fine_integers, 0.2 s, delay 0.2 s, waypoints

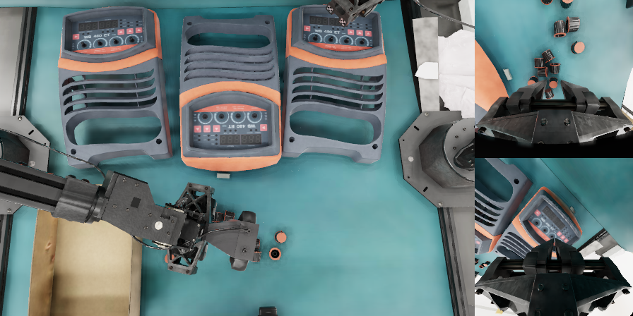R 256 -243 140, 5 2 -100, 65 -76 1, 0. L -135 52 20, -3 -12 -99, -98 22 0, 31. Camera -128 -12 675, 20 -2 -98, -2 -100 1
25593,-24318,14000,-29432,-10818,-848,0,-13466,5197,1952,19032,-23707,1208,3133

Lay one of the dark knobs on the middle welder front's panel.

25788,-23939,14862,-29273,-10781,-1206,0,-13453,5216,1706,19092,-23751,1180,3232
